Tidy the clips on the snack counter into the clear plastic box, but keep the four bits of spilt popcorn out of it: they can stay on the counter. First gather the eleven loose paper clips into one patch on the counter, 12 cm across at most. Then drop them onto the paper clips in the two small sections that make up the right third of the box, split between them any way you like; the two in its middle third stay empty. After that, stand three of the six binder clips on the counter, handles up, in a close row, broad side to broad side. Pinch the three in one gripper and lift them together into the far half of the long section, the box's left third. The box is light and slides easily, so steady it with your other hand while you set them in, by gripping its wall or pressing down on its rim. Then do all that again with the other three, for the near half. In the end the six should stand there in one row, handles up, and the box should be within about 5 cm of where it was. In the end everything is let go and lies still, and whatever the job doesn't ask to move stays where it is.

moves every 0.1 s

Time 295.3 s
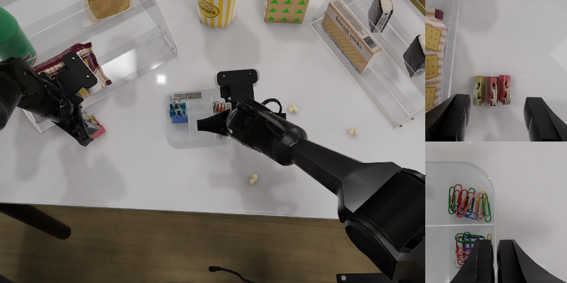C569 R512706338498591542600499508002 L439699337526595516559498420041

L500507505
L500509505
L500510503
L499509502
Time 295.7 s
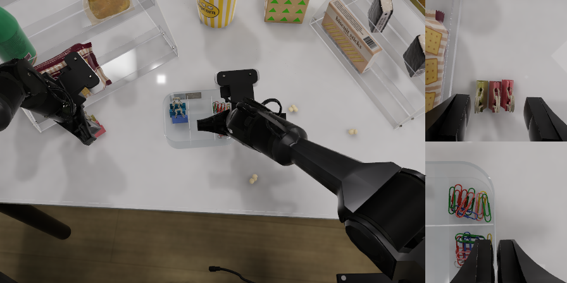C569 R512706338498591542600499508002 L439701338526595517560498420041

L499506501501499501495
L499503501501500501495
L499502501501500501495
L499502500501499501495
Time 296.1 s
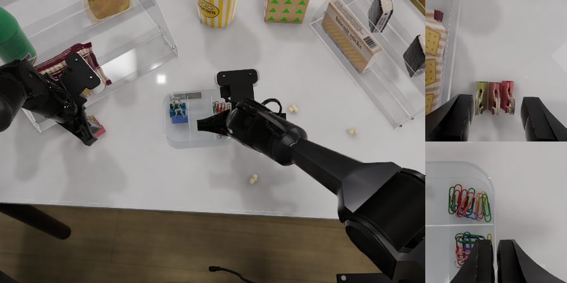C569 R512706338498591542600499508002 L439702338526595517560498420037

L498502500501499501495
L498502500500500501495
L499500501500500500495
L499500501500500500495
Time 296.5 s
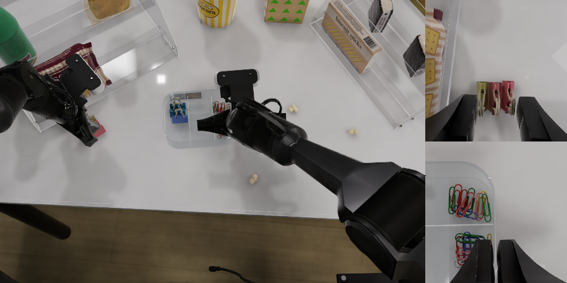C569 R512706338498591542600499508002 L439702338525595518561498420029

L499500501500500500495
L499500500500500500495
L499500501500500500495
L499499501500500500495
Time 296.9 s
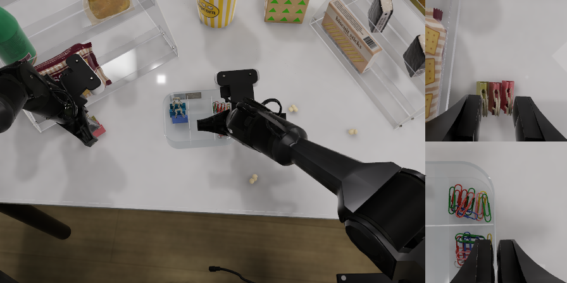C569 R512706338498591542600499508002 L439702338525595517561498420023

L499499501500500500495
L499499501500500500495
L499499501500500500495
L500499500500500500495
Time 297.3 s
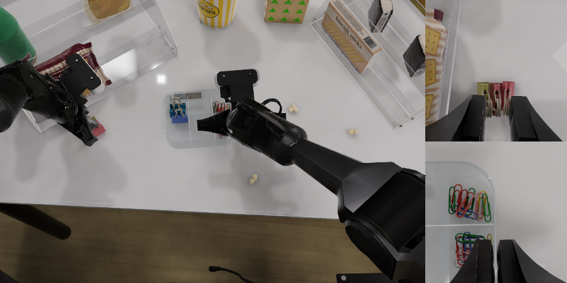C569 R512706338498591542600499508002 L439702338525595518561499420016

L500499499500500500495
L500500499500500500495
L500500499500500500495
L500500499500500500495
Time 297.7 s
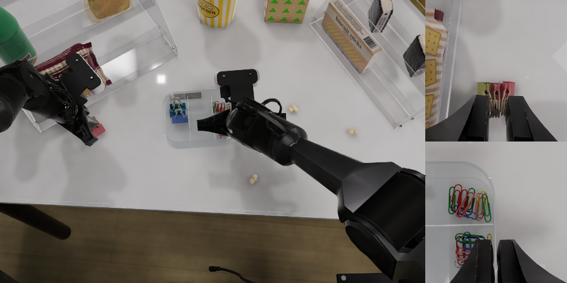C569 R512706338498591542600499508002 L439702338525595518561499420011

L500500499500500500495
L500500499500500500495
L500500499500500500507
hold
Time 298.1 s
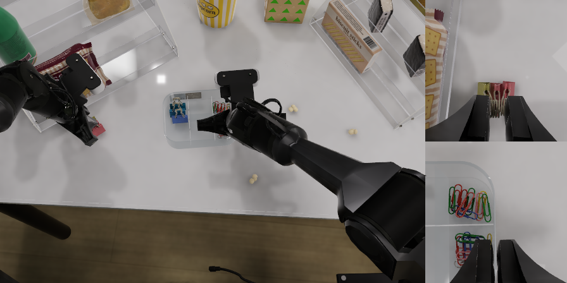C569 R512706338498591542600499508002 L439702338525595518561499420011

hold
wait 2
L501491500
L502483500500501500500
L512472499500508500500
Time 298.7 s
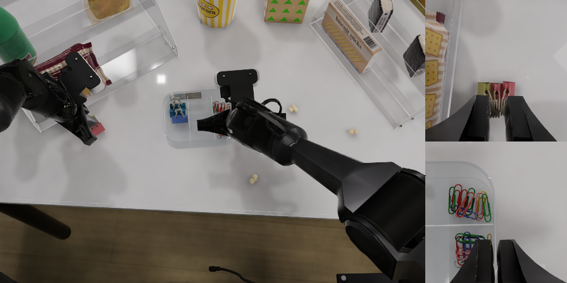C569 R512706338498591542600499508002 L439700338526595518560499420011

L521464500500514500500
L534469499500517500500
L541477498500517501500
L541485497500515501500
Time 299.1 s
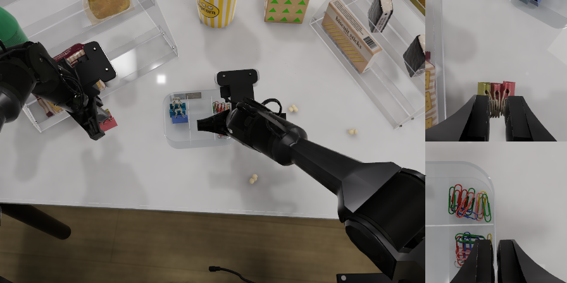C569 R512706338498591542600499508002 L450691337528595513545499411011

L542488498500515501500
L543490498500514500500
L541493499499513500500
L542496498499513500500
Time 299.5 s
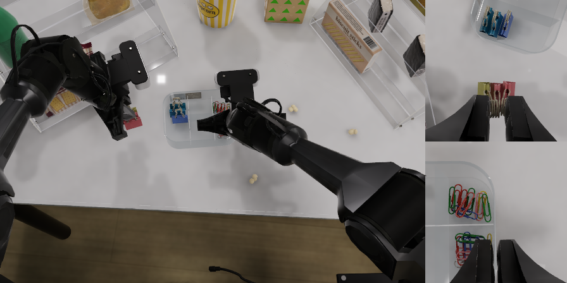C569 R512706338498591542600499508002 L463688337530595509530500405011

L543496498499513500500
L542495498499512500500
L528496499499508500500
L524497499499507501500
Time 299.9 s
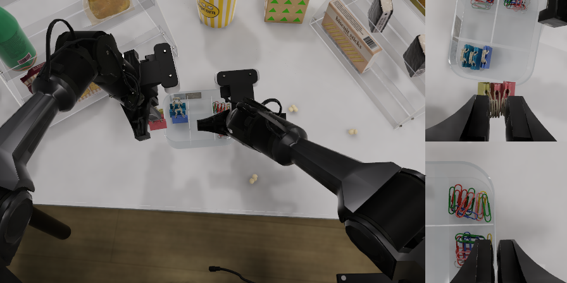C569 R512706338498591542600499508002 L474687336531595505517499401011

L522497499500507501500
L523496499500507500500
L521496499500507500500
L517496500500506500500
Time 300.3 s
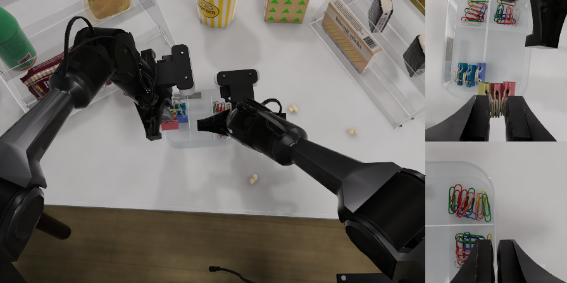C569 R512706338498591542600499508002 L480687335531595503510499401011

L515496499500505500500
L510496499500504500500
L507497499
L504497500
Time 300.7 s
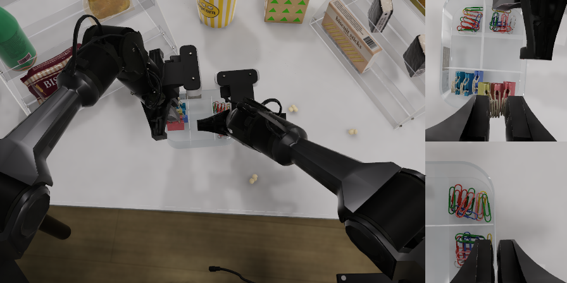C569 R512706338498591542600499508002 L483687335531595501507499400011

L504497500
L503497500
L503500500
L503503500
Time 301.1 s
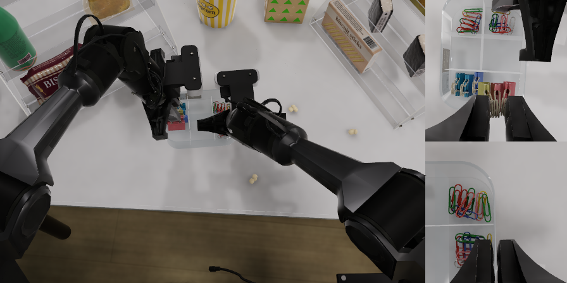C569 R512706338498591542600499508002 L483687335531595501506499400011

L502506500
L501509500
L501507500
L501505500
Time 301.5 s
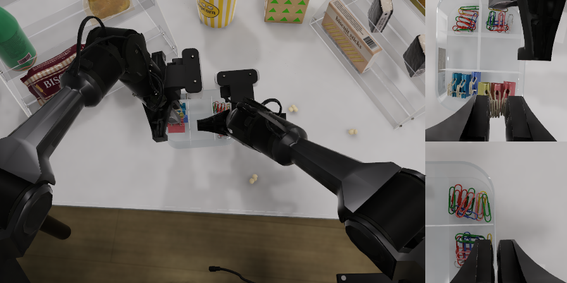C569 R512706338498591542600499508002 L483689334530595500505498400011

L501503501
L501502501
L502501501
L502502501
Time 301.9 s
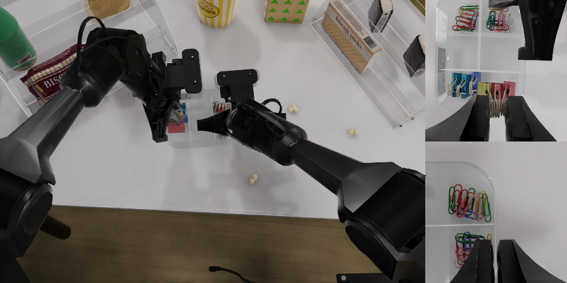C569 R512706338498591542600499508002 L483689335530595500505498400011

L501501500
L501501500
hold
hold
